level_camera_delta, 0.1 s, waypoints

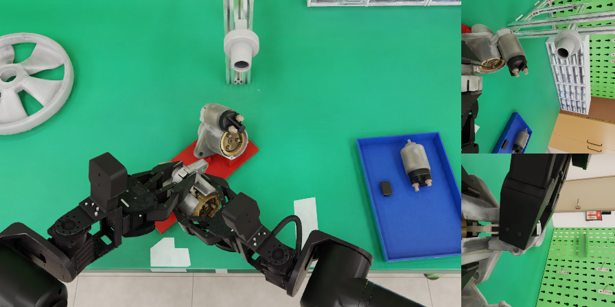R -92 749 304, -72 20 66, 67 0 74, 74. L -96 684 312, 65 34 68, 73 -7 -67, 28. Camera 885, -2 89 46, 100 2 0

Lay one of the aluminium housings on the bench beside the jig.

R501503499500500499513 L501499499500500500472
